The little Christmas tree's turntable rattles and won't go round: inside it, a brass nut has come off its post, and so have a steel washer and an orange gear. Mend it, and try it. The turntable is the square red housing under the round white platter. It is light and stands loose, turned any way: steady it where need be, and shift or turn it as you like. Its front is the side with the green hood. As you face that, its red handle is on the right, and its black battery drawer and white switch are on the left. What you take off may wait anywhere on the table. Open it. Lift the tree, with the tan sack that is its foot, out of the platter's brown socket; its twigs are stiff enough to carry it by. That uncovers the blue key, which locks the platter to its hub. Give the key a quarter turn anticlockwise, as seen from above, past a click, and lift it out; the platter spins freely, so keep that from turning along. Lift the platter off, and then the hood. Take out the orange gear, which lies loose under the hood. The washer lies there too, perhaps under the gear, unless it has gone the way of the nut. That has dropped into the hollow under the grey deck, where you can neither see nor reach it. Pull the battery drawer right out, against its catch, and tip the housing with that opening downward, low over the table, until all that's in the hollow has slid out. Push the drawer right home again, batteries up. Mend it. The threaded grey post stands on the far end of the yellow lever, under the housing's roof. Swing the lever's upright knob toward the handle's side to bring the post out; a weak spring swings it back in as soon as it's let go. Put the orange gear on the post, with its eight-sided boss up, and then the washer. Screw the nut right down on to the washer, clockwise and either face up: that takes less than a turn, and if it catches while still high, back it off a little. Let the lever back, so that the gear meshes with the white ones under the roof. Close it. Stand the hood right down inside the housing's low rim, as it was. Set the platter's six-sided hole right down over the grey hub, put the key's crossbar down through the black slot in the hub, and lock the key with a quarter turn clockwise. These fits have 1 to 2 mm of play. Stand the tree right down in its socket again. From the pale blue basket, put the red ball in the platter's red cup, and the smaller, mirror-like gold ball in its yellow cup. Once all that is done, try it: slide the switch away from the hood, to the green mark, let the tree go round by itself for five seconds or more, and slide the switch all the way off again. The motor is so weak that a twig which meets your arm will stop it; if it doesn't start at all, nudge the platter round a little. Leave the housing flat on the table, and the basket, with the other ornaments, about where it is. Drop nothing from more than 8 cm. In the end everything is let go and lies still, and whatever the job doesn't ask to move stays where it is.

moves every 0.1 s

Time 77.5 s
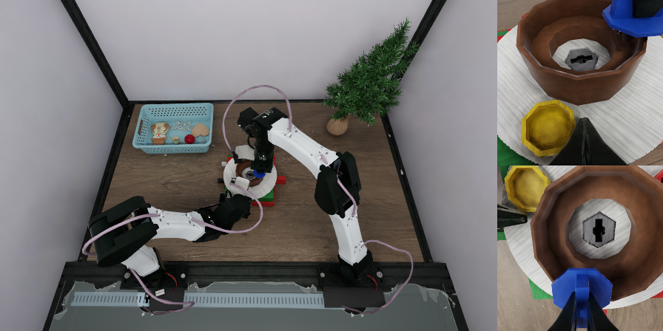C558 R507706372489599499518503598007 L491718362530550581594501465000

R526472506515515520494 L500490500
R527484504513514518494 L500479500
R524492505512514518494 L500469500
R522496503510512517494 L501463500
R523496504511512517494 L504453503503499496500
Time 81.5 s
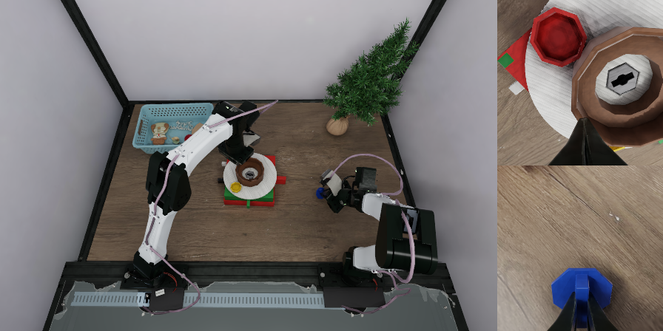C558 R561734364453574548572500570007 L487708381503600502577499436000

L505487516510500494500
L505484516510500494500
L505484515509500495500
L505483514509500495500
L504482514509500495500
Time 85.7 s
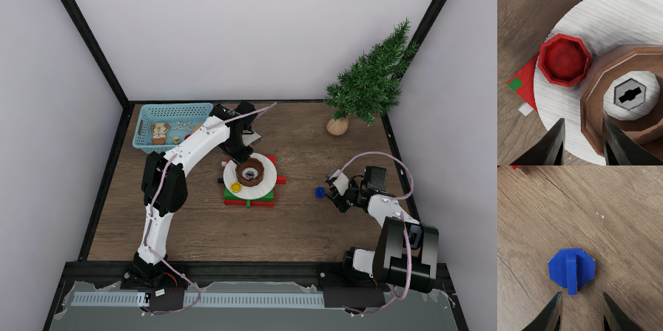C558 R566727362455574551572496569028 L488709385508599509571501430027

R500496486496498503500 L504513505
R499498487496499503500 L503512504
R498499489496499503500 L503512504
R497501491496499503500 L503513504
R496502493496499503500 L503511504
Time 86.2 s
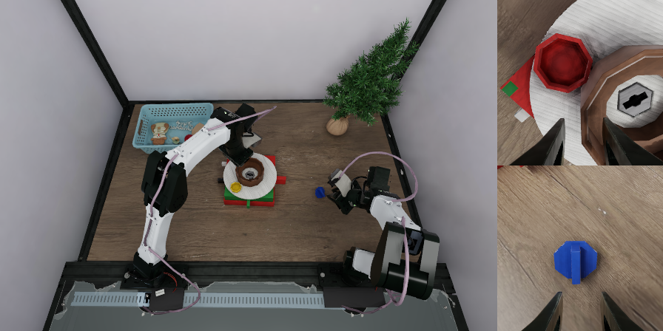C558 R566726360455574550572497570028 L488712385508599509571501430027

R497502494497499503500 L504508504
R497502495497500503500 L504506504
R497502495497500503500 L504506503
R497502495497500503500 L503506503
R498501496498500503500 L503505502
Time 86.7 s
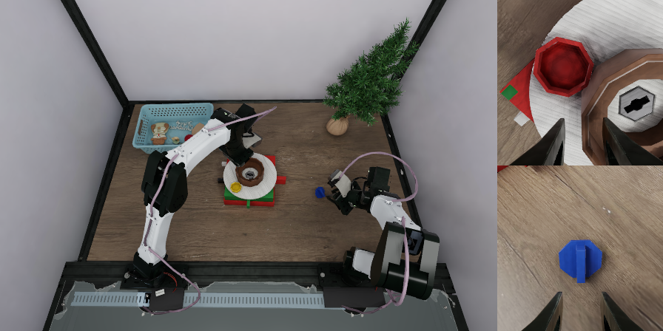C558 R566726359453574548571499570028 L488712386509599510571501430027

R499501498 L502505502
L501505502
L501505501
L501504500
L502501499
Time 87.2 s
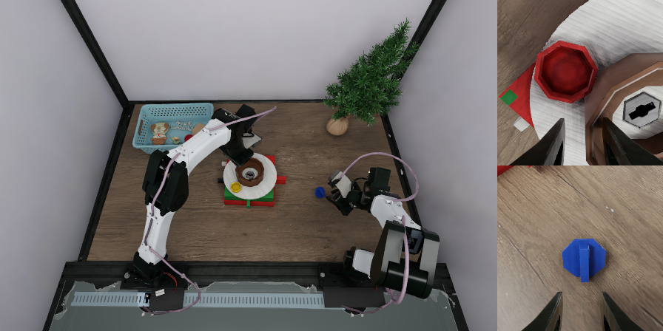C558 R566726359452574547571501570028 L488714386509599510571501430027

L502499499
L501498499
hold
hold
L500499499500500500473
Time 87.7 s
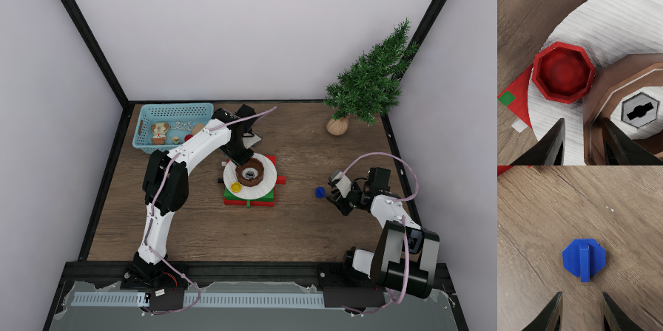C558 R566726359452574547571501570028 L488714386509599509571500430021

L500499500500500500473
L500499500501500500486
hold
L499499500501500501495
L499499500501500501495
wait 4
L499494499
L499488500
L498479500
L498469500
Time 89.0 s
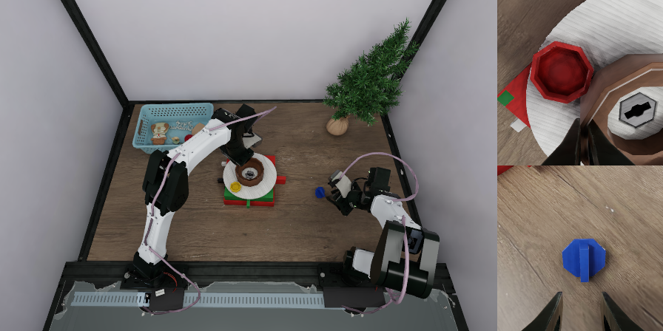C558 R566726359452574547571501570028 L488713386509599509571500430005

L498467500
L498471499
R486496498501505500500 L494481496499499500495
R472492495502509500500 L491485496
R473492494501510500500 L494484498
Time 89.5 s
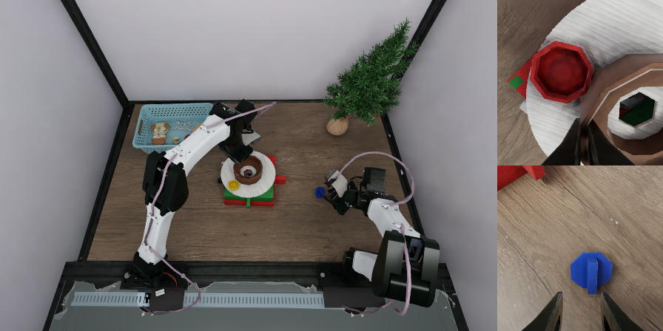C558 R560723358452572550571498571028 L487708385507599508571500430005

R471497492499515501500 L488484499502497498495
R475503494497521502500 L483485497502496497495
R468506491496524501500 L477485495502495497495
R478505494497522501500 L482483498504496497495
R483501501500527501500 L478483498505495496495
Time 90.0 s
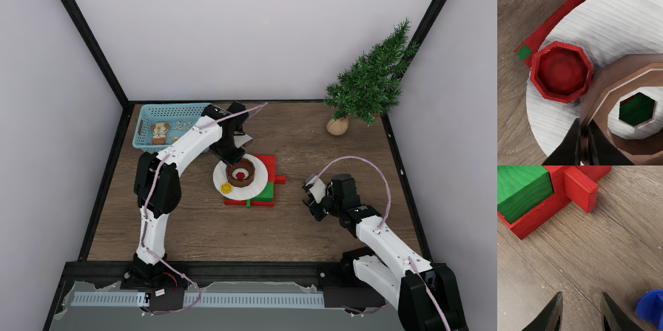C558 R543721354455571554576499565028 L480708382505600506574500433005

R484504503501529501500 L472485495505494496495
R474505499501529501500 L461488491504492496495
R483505501502526501500 L468486495504493496495
R487502507503529501500 L470486497505493496495
R485495510506531502500 L471488496505494496495
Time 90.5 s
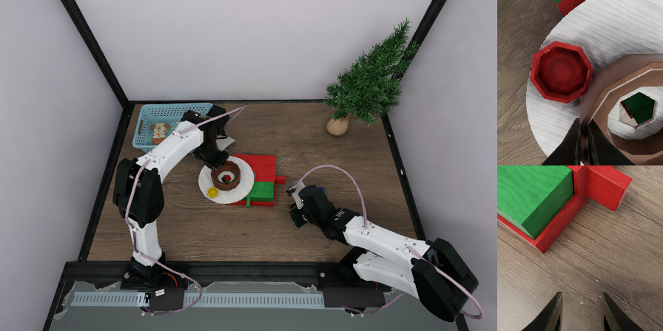C558 R531725350467575558586499551028 L466708378505600507580500440005

R473489509508530503500 L464492492504493497495
R476485510510526504500 L469490494504494497495
R479485512510528505500 L469488496505494496495
R479486510510528504500 L469490495505495497495
R472488506509528503500 L462493491504494497495
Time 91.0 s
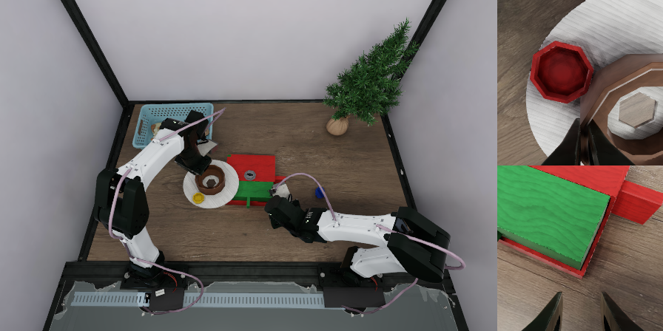C558 R516723349478572566594499533028 L452709373504600508585501448005

R480491504508523502500 L469492494504495497495
R485492503508524501500 L469492494504495497495
R487492502508525500500 L469493494504495497495
R478492501509526499500 L463496491503494498495
R484493499508521499500 L470495493503495497495
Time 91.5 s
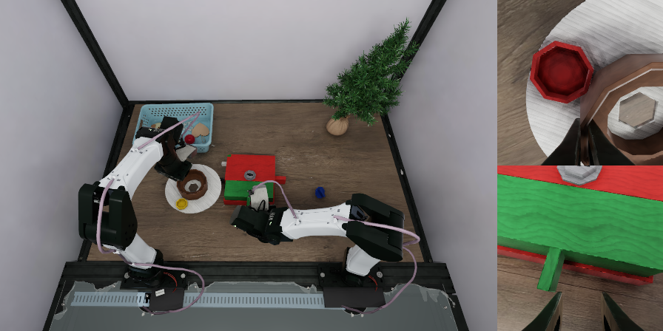C558 R499722347489570570599502514028 L436709369503600509590501457005

R493494501509520498500 L472497493503496497495
R501493502508519496500 L471501493504496497495
R495492502509518496500 L465504490503495497495
R498492501509514496500 L472502493503496497495
R507493501508510495500 L473502495504497497495
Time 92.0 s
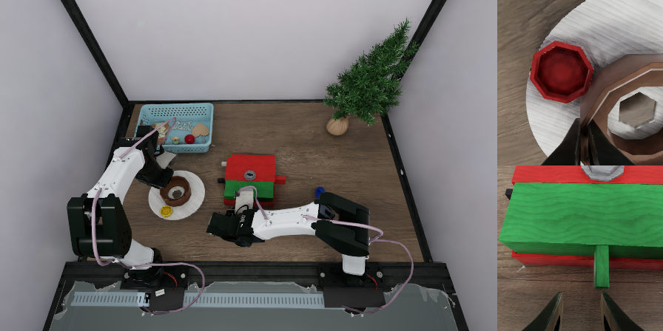C558 R490722346498570572600504498028 L422712364501600509594502465005

R517493503508508494500 L473504496504497497495
R517492506508506495500 L467508493504495497495
R514492506509505495500 L472505495504496497495
R513492506508504495500 L473505496504497497495
R512492507508504495500 L473505496505497497495
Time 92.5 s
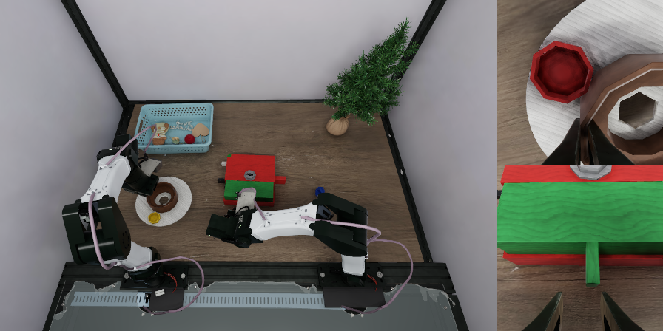C558 R492722346502569572600502494028 L409717359501600508596502473005

R510493506508503496500 L467507494505496497495
R507493505507502497500 L473505496505497497495
R504494504505501498500 L475504498505498498495
R502497502503500499500 L477504500505498498495
R501499501 L483503500504499497495
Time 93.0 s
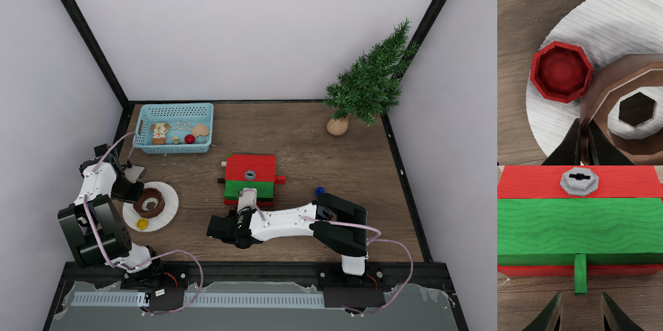C558 R494720347506564576600500492028 L397720355500599510598502481005

L487504501503499497495
L492506503503500497495
L496512503502501496495
R501502499 L497516502502500496495
L500513504502500496495
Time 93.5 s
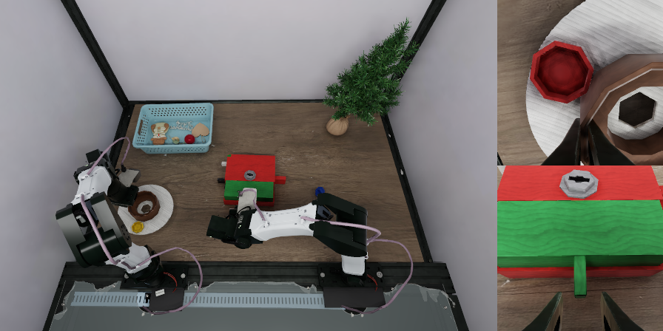C558 R494720348506564577600500492028 L393724354499599511598503482005

L501511506503500497495
R501501499 L501509508503500497495
L502510507503500497495
L502511506502500496495
L502509505502500496495
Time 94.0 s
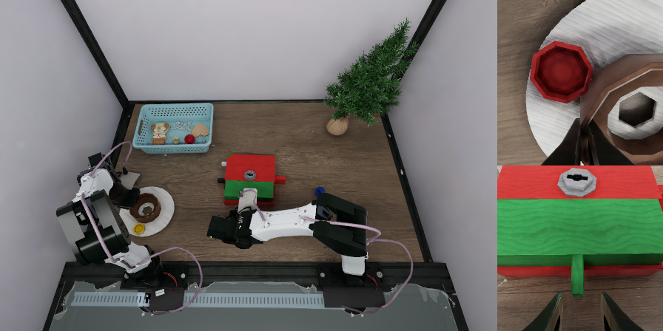C558 R495721347507564577600499492028 L393727354499599511598503482005

L502508506502500496495
L502509506502500496495
L503507505502500496495
L503505505502500496495
L503502505502500496495
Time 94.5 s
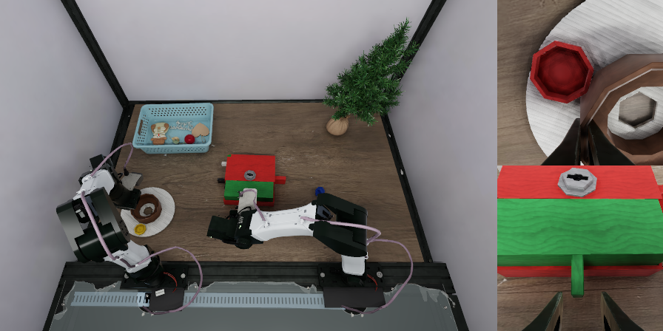C558 R495721347506564577600499492028 L393730354499599512598503482005

L503502504501500497495
L503502504501500497495
L503501504501500497495
L503501503501500497495
L502500503
L501499502
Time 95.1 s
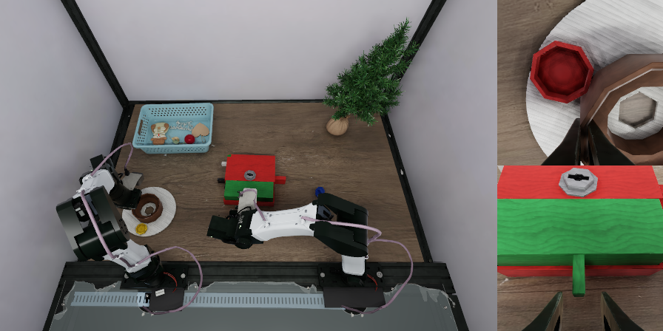C558 R494720347506564576600500493028 L393730355502599512598500482005

L500499502
L499498501
L499498501
L498498501
L499498501
L499498501
L499498501
L499498501
L499498501500500500523
L499498501500500500523
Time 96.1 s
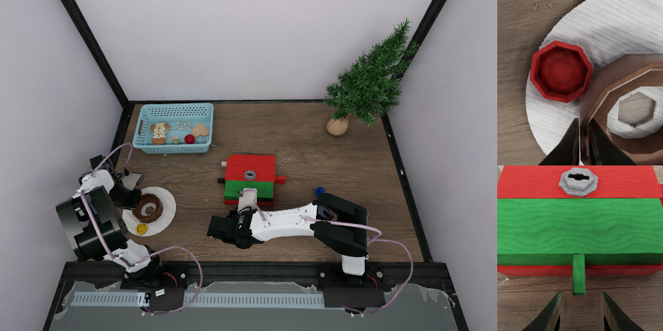C558 R494720347506565576600500493028 L393730355503599513598500482016

L499498502500500500520
hold
hold
L501502498
L501502498
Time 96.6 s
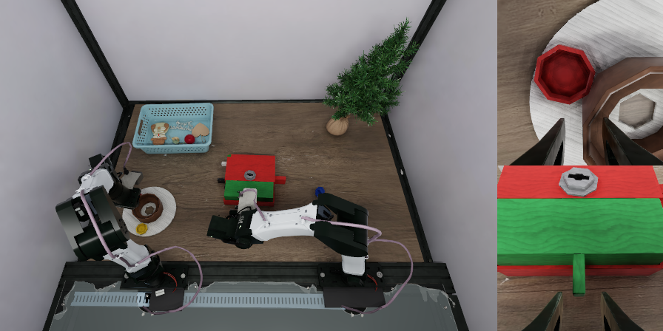C558 R494720347506565576600500493028 L393730356503599513598500482026

L501502499
L500501499
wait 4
R500505506 L500491499
R499509511 L500483500
R498511513501499500500 L500481500
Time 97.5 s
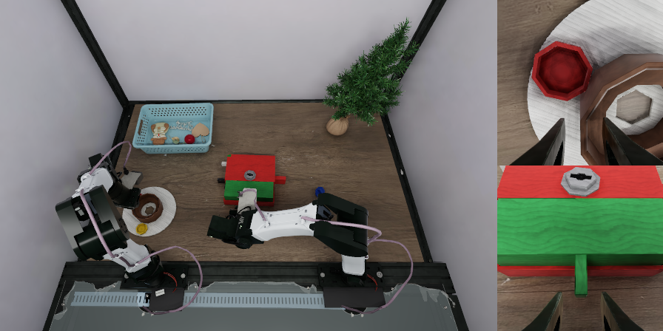C558 R494721348505564576600501493028 L393728355503599512598499482026

R499512513 L499478500
R499513512 L500480498
R499512510 L500480498
R498512509 L500481499
R499514508 L500482499
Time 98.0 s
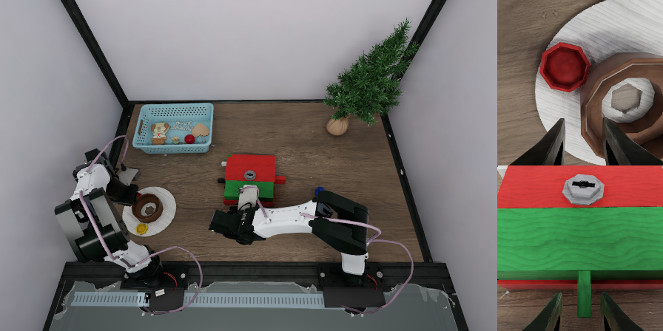C558 R494722352503563577600502494028 L394723355504599511598498482026

R500514506499500497500 L500485499
R501515506499500497500 L499488499
R501515507499500497500 L499491500
R502514507 L499492500503500502500
R502513505 L498492501503500502500
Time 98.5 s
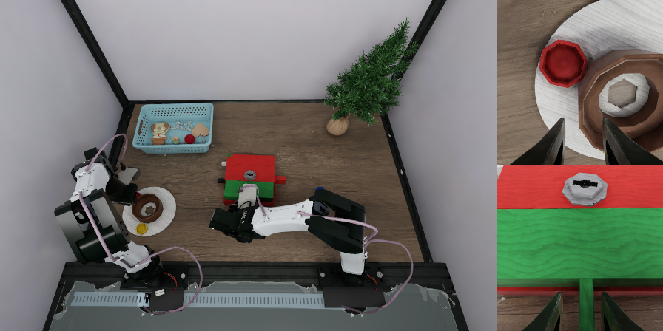C558 R494724353504563578600502494028 L394722355504599510598498482026

R501511503 L498492501503500502500
R501510502 L498494501
R501510502 L499497500
R501510502
R501509502
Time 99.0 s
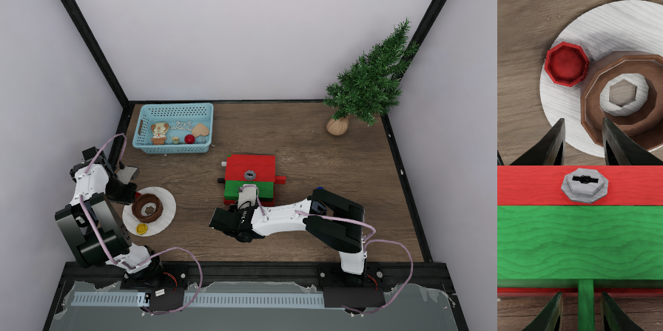C558 R494726354505563577600500494028 L394720355503599513598500482026

R501506501
hold
hold
hold
hold
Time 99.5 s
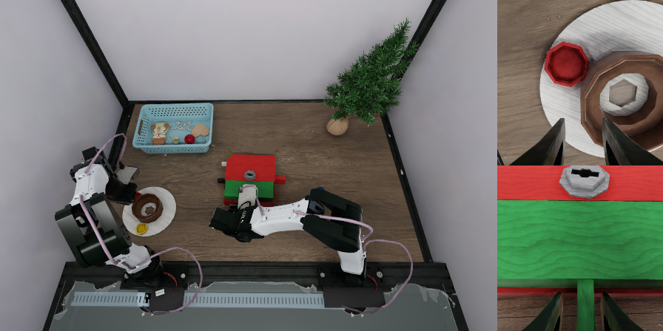C558 R494727354505564577600500494028 L394720355503599513598500482026

R500499500500500500473
R500499500500500500473
R500499500500500500485
R500499500500500500492
R500499500500500500492
R500499500500500500492
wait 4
R500495500 L511496502505505498500
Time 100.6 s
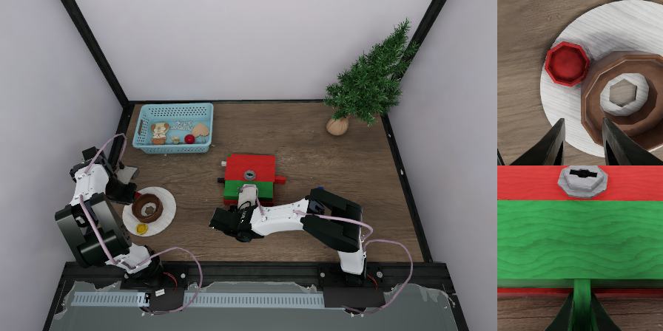C558 R494727354505564577600500494010 L393720355503599513598500482026

R500490500 L522492504510510495500
R500480500 L534488505515515492500
R500470500 L544490506517519489500
R499461500 L549492507517521487500
R499455501 L551493509518522487500
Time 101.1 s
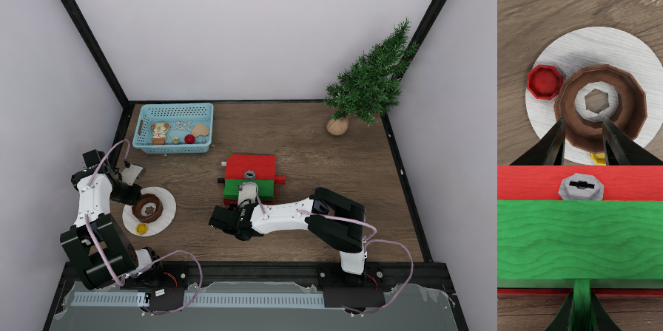C558 R494722354506565576600498494010 L403714356510595529594500467026

R500461501 L551492510518522486500
R502469501 L551491510519522486500
R506479501 L551489511520522486500
R507483501 L551489510520522486500
R514485503 L551487510520523486500
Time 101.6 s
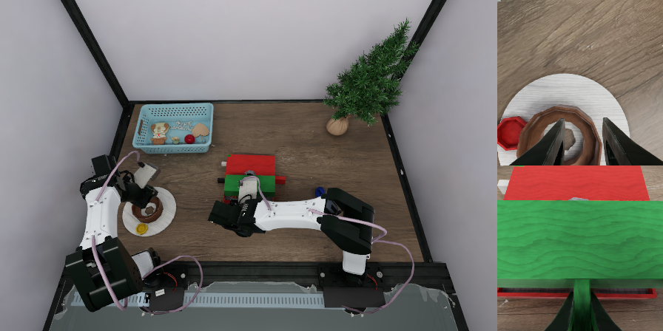C558 R496715354506565576600498494010 L418709358529585544584500445026

R522487504 L551486510520523486500
R535491505501502502492 L547488509518521486500
R540493506501502502492 L543489508516519487500
R541494507502502503492 L539490507515517488500
R526493505502501504492 L529493506512513490500
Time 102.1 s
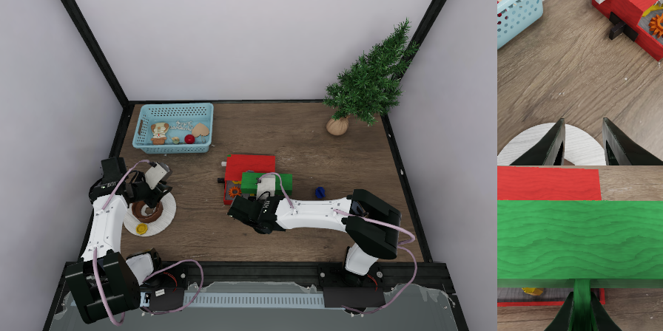C558 R511714355509566575600496491010 L431705360547572551571504430026

R525493505502500504492 L529493505511513490500
R529494507503501503492 L529492504511514490500
R540497507502501502492 L534491504512516490500
R531496506 L529493502510513491500
R529496506502500502491 L529492502511513491500
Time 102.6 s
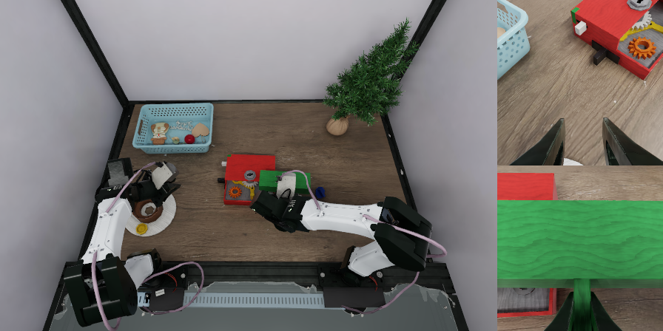C558 R525714356510565575599497489010 L438702362557563553562508422026

R528496507502499503491 L529491502511513491500
R537498507502500503491 L533490503512515490500
R527496506502500503491 L528492502510513490500
R525495507503499503491 L528492502510513490500
R525497507503498503491 L529492501510513490500
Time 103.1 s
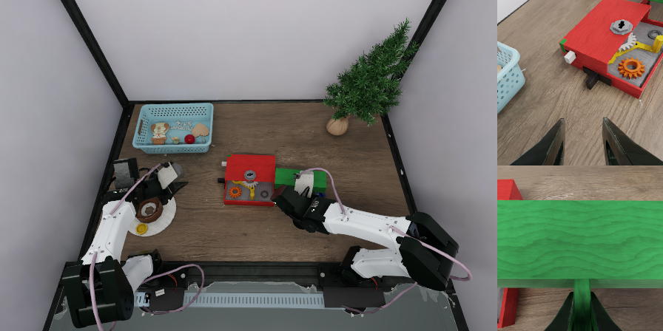C558 R539714358511565575599497487010 L445699363566553553553516417026

R536499507502499502491 L533491501510514489500
R527496507502499502491 L528492500508512490500
R523495508503498502491 L526492500508512490500
R524498508502497502491 L526492500508512490500
R534502508502498502491 L530493499508514490500
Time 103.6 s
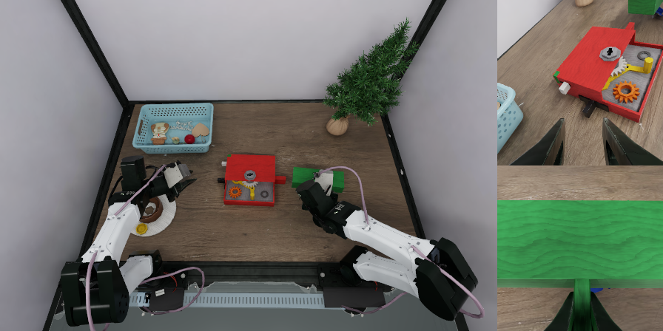C558 R555716359514566574599497483010 L453695364575542550544524414027

R526498508503498502491 L525496499506512491500
R522498509503496502491 L518498498503509493500
R522499510503495502491 L511501497501506494500
R530501511503495502491 L509503496499505495500
R523498510504496502491 L509505495497505495500
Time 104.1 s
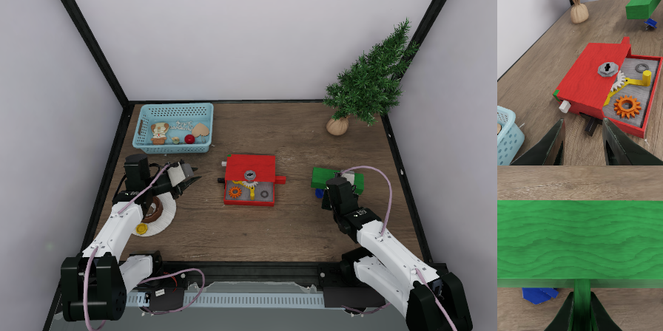C558 R572718359518568571598497478010 L457693365579536549540529413027

R519496512505493502491 L508506494497505496500
R520496514505493502491 L507506495497504496500
R529498515506494502491 L505503496498503498500
R522497513506494501491 L503500498
R519496515507492501491
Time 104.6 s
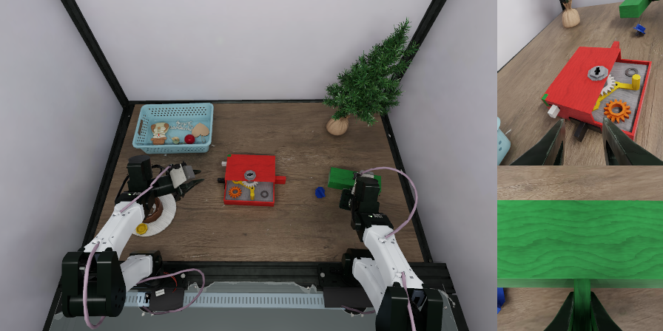C558 R585721359519568570597498476010 L459695363583535544537525411027

R522495517507492501491
R527494518507493501491
R526494518507494500491
R517491520509492499491
R511489521511491498491
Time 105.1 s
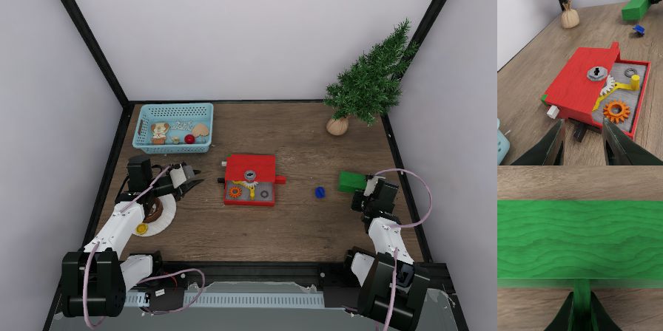C558 R596726359517572567597500476010 L459695363583535544537525411027

R511489521512493498491
R507495520511494498491
R503501517510495498491
R499502515509495498491
R500498514509496498491
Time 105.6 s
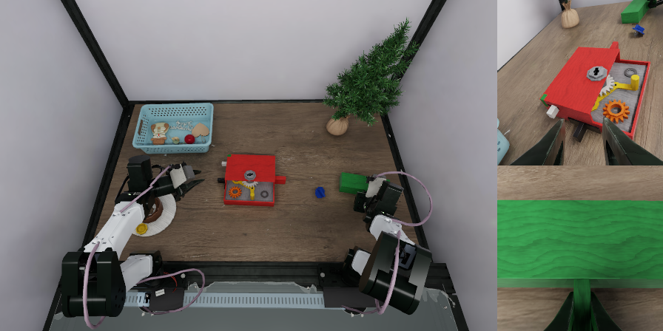C558 R598731361515571569598500479010 L459695363583535544537524410027

R501494515510497498491
R501496513509498498491 L499499502
R500498511508498499491 L499499502
R500499509506498499491 L499498502
R500501507505498500491 L499499502
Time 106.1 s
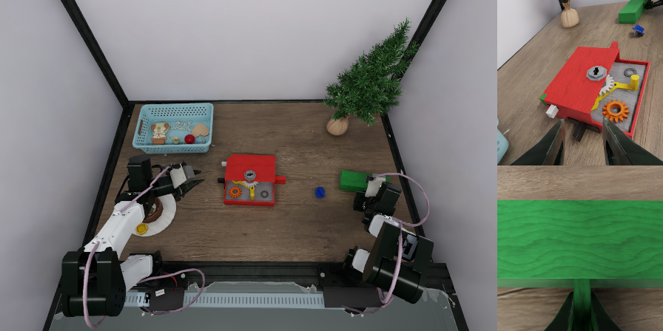C558 R599732363515567573598500481010 L459695363583535544537524410027

R499503505504499500491
R499502504503499500491
R498501503
R498501502
R498501501
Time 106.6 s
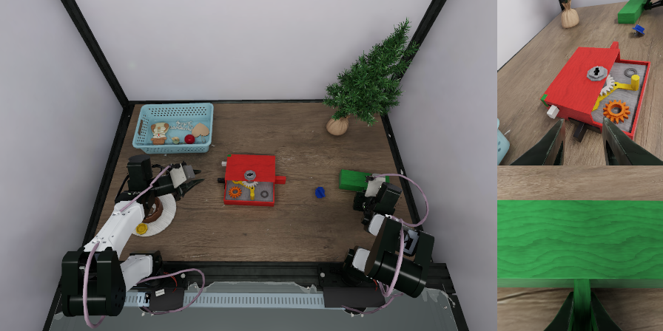C558 R599732364514566574598500481010 L459695363583535544537524410027

R498501501
R498501501
R498501501
R498500501
hold
